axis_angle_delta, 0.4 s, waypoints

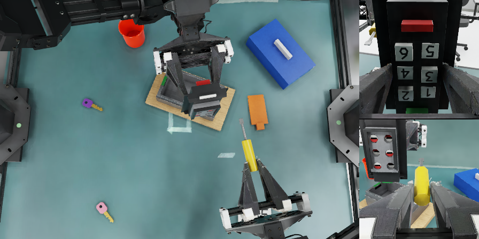R -113 -136 196, 98 21 2, 21 -98 1, 15. L 25 -43 195, -98 -19 2, -19 98 5, 48. Camera -149 -7 769, 21 1 -98, 0 -100 -1

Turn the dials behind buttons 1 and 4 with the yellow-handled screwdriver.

right position: -0.2 0.1 0.1; rotation: 0.71 -0.71 0.00 1.4; gripper: 0.0
left position: 1.1 -3.5 1.1; rotation: -0.89 -0.02 0.46 2.0; gripper: 0.4
